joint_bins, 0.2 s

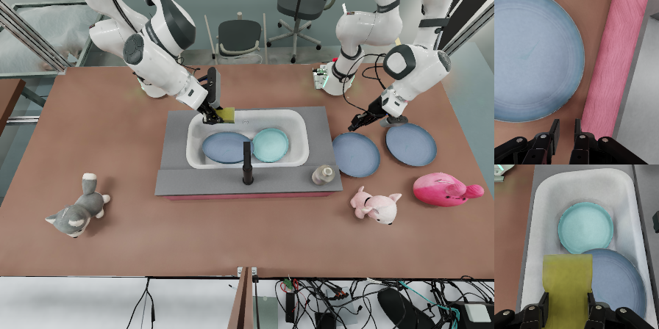R joints 17 -2 23 -121 32 128 -69, 397 -89 312, -10 44 -89, 100 4 -9, 44. L joints -14 -23 17 -163 -22 145 5, 372 490 166, 11 -34 -93, 26 -90 36, 21. Camera 826 24 937, -34 -2 -94, 0 100 -2

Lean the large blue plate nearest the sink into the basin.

128 128 128 128 128 128 128 13 130 131 142 128 124 128 143 59
